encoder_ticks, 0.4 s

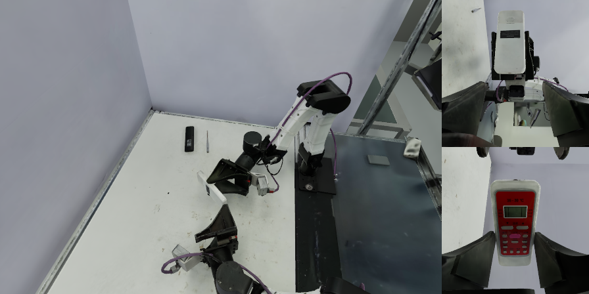R joints 26 92 28 62 -40 -90, 334 -41 184, 38 92 -2, 2 1 100, 54. L joints -19 89 26 62 44 -92, 284 57 192, 44 -90 -1, 2 0 100, 86. Camera 234 381 826, 12 -67 -73, -98 -19 1
2348,3090,2368,2753,1595,1019,54,1831,3060,2343,2757,2554,1006,86

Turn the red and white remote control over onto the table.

2349,3090,2366,2755,1595,1019,35,1776,3130,2393,2776,2500,1007,85
